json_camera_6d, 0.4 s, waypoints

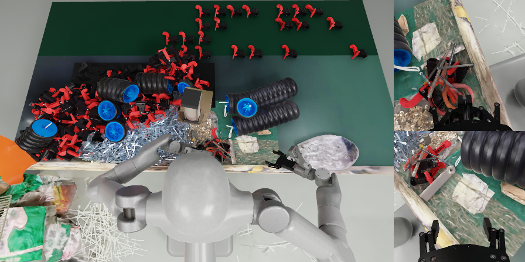R 403 143 1155, -67 -29 68, 65 -67 35, 71. L 51 128 1148, 69 24 68, -23 97 -10, 5. Camera 1281, -1 -30 -95
{"right": {"position": [0.403, 0.143, 1.155], "rotation": [-0.355, -0.684, -0.637, 0.654, -0.669, 0.354], "gripper": 0.071}, "left": {"position": [0.051, 0.128, 1.148], "rotation": [0.685, 0.086, -0.723, -0.230, 0.968, -0.102], "gripper": 0.005}}

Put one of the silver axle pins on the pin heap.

{"right": {"position": [0.403, 0.143, 1.155], "rotation": [-0.356, -0.684, -0.636, 0.654, -0.669, 0.354], "gripper": 0.071}, "left": {"position": [-0.080, 0.074, 1.215], "rotation": [0.753, 0.308, -0.581, -0.400, 0.916, -0.034], "gripper": 0.000}}
